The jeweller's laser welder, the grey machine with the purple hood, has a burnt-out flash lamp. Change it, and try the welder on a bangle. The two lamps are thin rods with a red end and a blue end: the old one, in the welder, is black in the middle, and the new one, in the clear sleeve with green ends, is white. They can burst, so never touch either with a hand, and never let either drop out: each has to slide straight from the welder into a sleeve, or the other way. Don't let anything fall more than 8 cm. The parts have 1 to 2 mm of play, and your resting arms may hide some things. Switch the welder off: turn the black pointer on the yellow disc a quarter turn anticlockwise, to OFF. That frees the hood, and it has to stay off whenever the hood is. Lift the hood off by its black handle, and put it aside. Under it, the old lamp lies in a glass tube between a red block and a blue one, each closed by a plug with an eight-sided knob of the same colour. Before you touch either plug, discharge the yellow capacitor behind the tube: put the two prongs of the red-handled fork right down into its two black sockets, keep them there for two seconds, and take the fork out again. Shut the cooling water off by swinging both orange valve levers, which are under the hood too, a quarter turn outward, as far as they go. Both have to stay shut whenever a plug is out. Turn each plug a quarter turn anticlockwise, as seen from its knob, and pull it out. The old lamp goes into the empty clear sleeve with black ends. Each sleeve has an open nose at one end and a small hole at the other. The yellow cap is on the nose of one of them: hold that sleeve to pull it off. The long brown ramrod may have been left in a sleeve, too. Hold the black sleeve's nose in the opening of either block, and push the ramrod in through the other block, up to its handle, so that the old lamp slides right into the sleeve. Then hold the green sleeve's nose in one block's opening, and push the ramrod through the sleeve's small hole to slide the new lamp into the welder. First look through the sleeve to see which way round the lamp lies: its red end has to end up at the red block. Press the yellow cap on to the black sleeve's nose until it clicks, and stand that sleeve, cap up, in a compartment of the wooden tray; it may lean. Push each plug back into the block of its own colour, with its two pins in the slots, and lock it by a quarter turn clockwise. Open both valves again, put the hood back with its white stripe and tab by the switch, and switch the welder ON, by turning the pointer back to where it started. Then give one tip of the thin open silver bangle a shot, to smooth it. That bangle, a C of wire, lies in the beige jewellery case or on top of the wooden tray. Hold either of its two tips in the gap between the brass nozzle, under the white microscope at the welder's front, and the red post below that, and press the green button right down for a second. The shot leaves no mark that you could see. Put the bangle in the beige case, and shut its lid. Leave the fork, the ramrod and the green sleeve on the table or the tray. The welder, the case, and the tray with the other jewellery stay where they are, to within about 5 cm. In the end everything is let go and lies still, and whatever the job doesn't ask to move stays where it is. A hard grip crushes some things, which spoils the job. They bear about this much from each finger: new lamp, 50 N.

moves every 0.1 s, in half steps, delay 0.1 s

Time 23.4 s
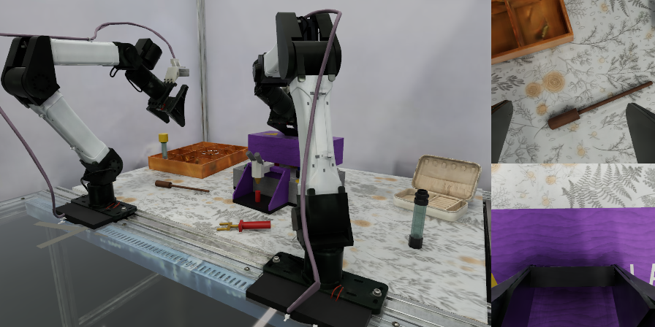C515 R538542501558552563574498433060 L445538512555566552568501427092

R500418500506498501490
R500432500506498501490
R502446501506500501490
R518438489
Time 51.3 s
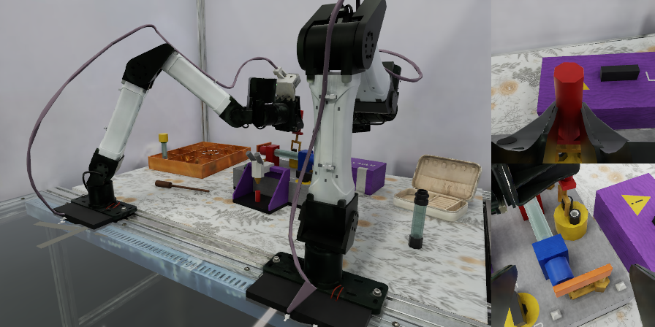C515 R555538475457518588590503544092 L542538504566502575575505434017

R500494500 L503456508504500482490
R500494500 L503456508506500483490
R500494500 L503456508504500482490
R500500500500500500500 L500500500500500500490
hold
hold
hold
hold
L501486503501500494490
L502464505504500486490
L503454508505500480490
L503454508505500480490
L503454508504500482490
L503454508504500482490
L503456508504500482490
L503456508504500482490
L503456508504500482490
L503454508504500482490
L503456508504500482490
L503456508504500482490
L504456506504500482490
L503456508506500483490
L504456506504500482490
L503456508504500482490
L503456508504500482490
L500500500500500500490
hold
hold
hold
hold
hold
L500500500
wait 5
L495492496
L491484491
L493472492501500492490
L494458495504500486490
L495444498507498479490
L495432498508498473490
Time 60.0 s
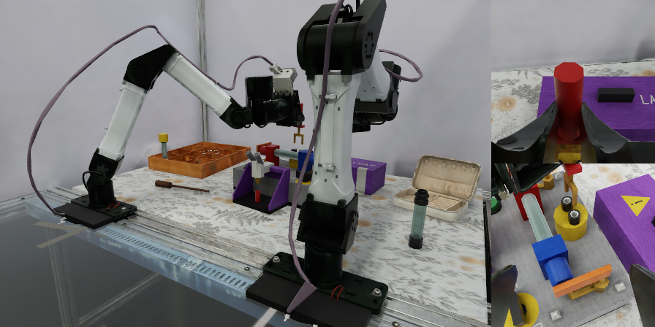C515 R555537475457518588590502544092 L542533505565493576576500435017

L498524499
L498526499
L498530499
L497534501499500506490
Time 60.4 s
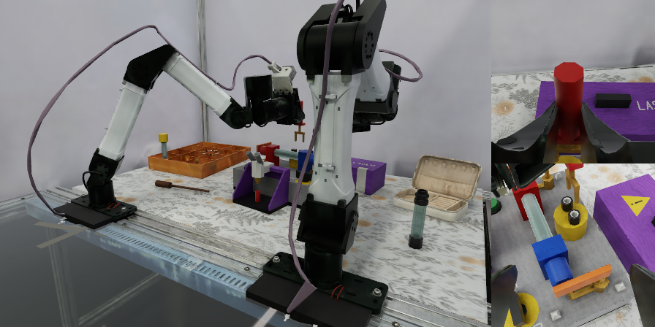C515 R555537475457518588590502544092 L543531505564491576576498435017

L497536501499500506490
L497538501499500508490
L497538501500500509490
L497540501500500511490
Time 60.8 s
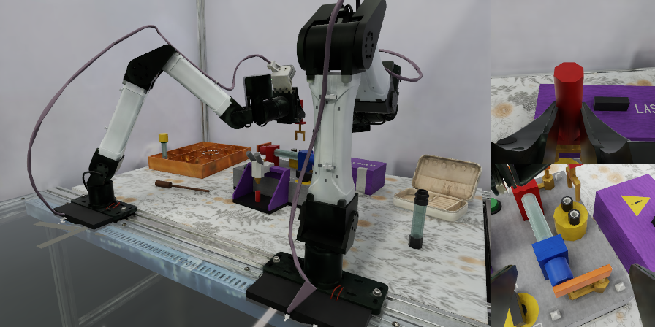C515 R555537475457518588590502544092 L543530505564490576576497435017

L497540501500500511490
L497542501498500510490
L497542501498500510490
L497542501498500510490
L497542501498500510490
L497542501498500510490
L498540499498500510490
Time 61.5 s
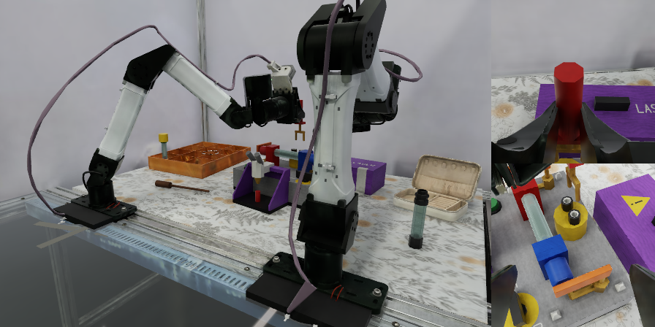C515 R555537475456518588590502544092 L543531505564490576576497435017

L500534500499500508490
L500526500499500506490
L500518500
L500516500
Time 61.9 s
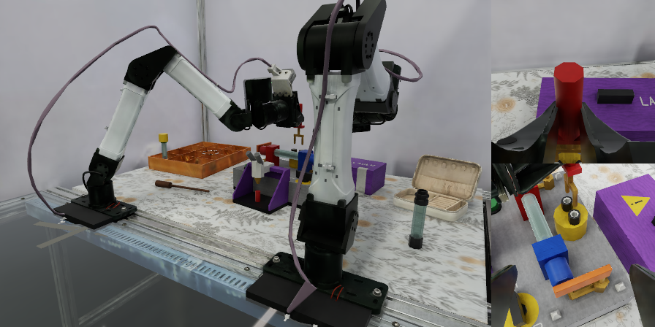C515 R555537475456518588590502544092 L542533505564492576576499435017

L502514501
L502512501
L502514501
L502512501
L503514499
L503512499
L502512501
L502512501
L502512501
L502512501
L502518501
L500522500
L501526498
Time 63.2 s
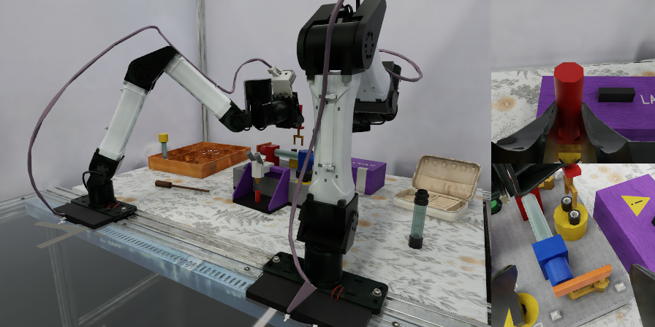C515 R555537475456518588590502544092 L542535505565492576576499435017

L500524500
L501520498
L501520498
L501518498
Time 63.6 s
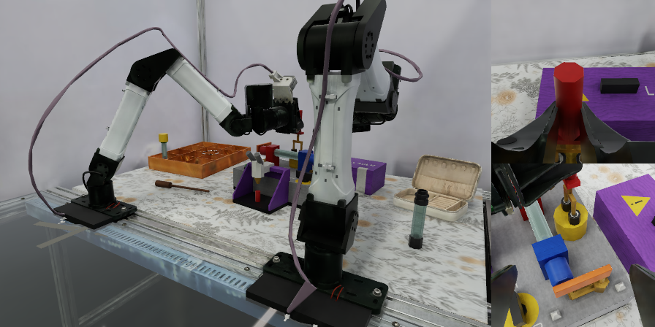C515 R555537475456518588590502544092 L542538505565494576576501435017

L501522498
L501518498
L500514500
L501514498
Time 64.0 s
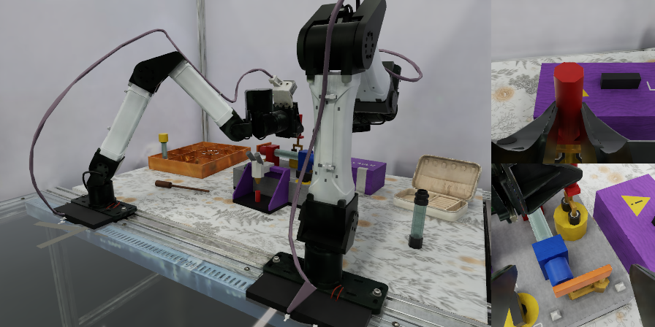C515 R555537475456518588590502544092 L542541505565494576576500435017

L500512500
L500512500
L498512499
L500512500
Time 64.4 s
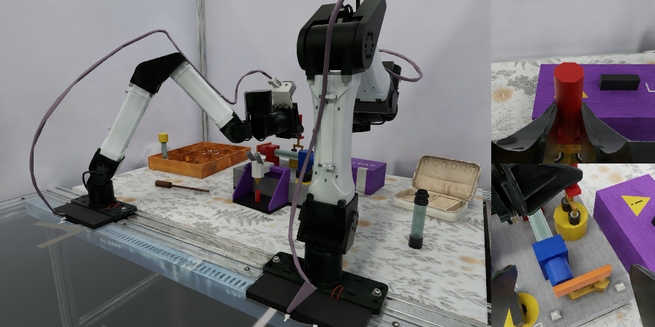C515 R555537475456518588590502544092 L542542505565492576576499435017

L501512498
L500512500
L501512498
L500512500
L501512498
L501512498
L501512498
L500512500
L501512498
L501512498
L501514498
L500516500
L501518498
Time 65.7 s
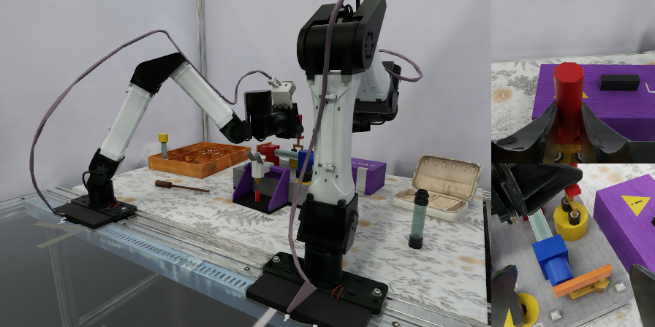C515 R555537475456518588590502544092 L542542505564492576576499435017

L501520498
L501518498
L500520500
L500520500
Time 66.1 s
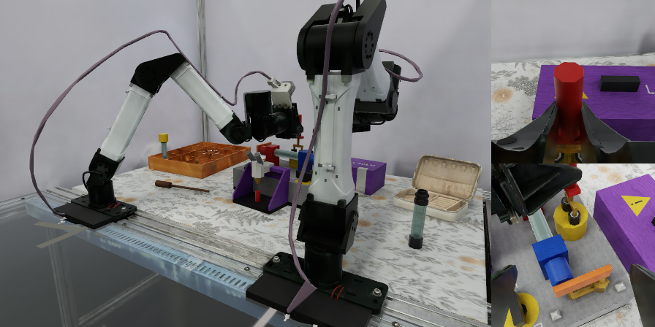C515 R555537475456518588590502544092 L542542505564491576577498436017

L500520500
L500520500
L500520500
L502520501
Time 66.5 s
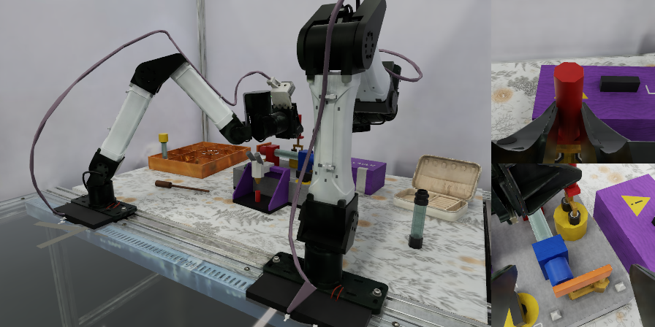C515 R555537475456518588590502544092 L542541505564491576577498436017

L502518501
L502518501499500506490
L500518500499500506490
L500518500499500506490
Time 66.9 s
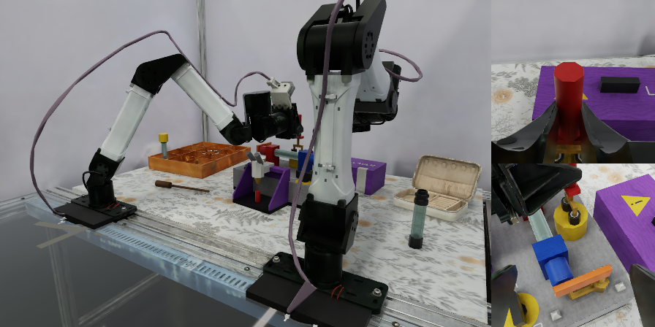C515 R555537475456518588590502544092 L542541505564490576577498436017

L500518500499500508490
L500518500497500507490
L500518500497500507490
L500518500497500507490
L500518500497500507490
L500518500497500507490
L500518500497500507490
L500518500497500507490
L500518500498500505490
L500518500498500505490
L500516500
L500516500
L500516500498500505490
L500516500498500505490
L500516500
L500516500
L500516500
L500516500
L500516500
L500514500
L500514500
L500514500
L501506498
L501496498
L501488498
L501480498500500504490
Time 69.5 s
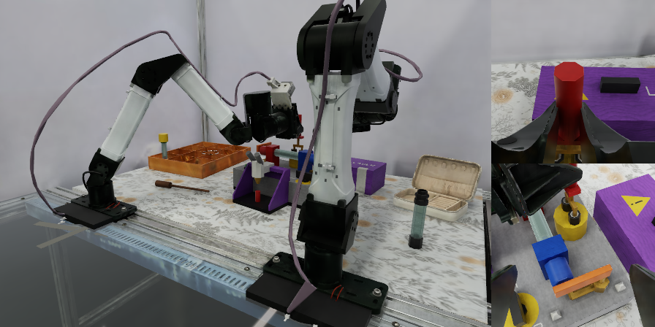C515 R555537475456518588590502544092 L542541505564491577577498436017

L499472497
L499462497
L497454497
L497444497504502500490
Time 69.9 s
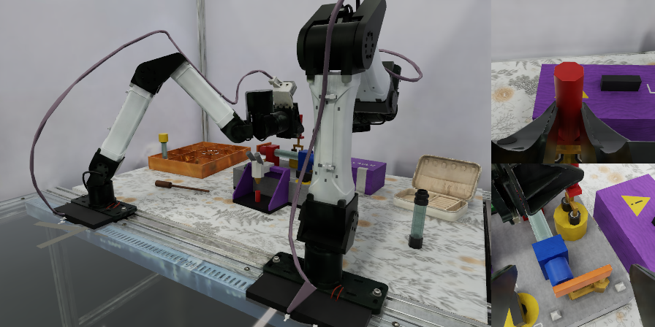C515 R555537475456518588590502544092 L543542505564493577577499436017

L495428496
L495412496506502496490
L495394496507502494490
L494378495506500492490
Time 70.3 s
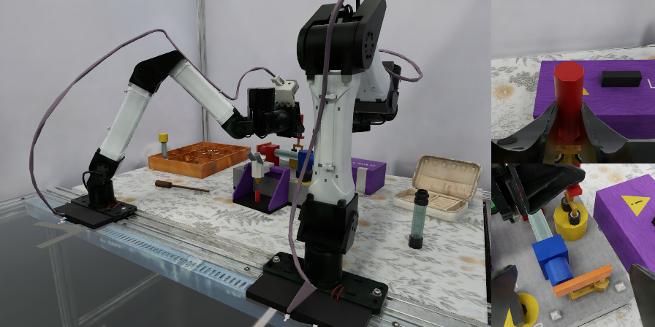C515 R555537475456518588590502544092 L543542505565497576576502435017

L492378494508500488490
L488380492509500484490
L487380494509500480490
L487378494510498478490
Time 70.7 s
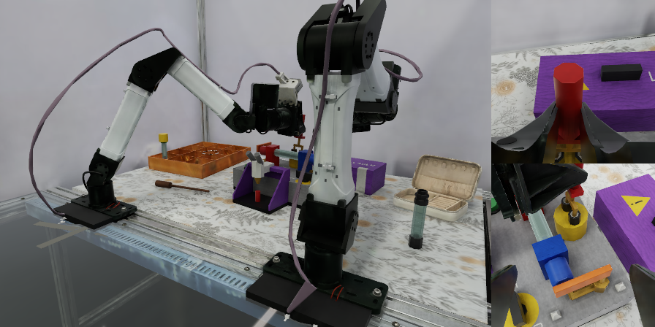C515 R555537475456518588590502544092 L544542505566502575575505434017

L457372494501496483490
L428366494494496489490
L430368495495496487490
L410370499493492492490
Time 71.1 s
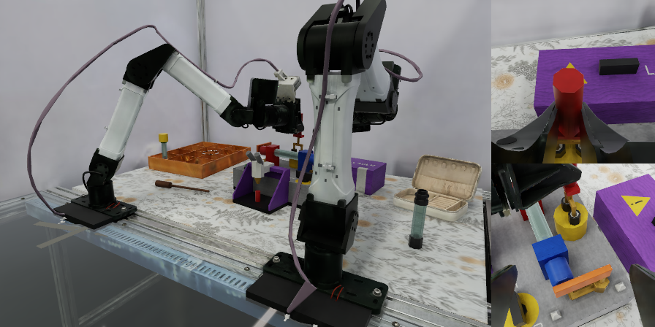C515 R555537475456518588590502544092 L541539504567507574574503433017

L402396508489488500490
L396424508479490504490
L409432507479492502490
L411438508475494502490
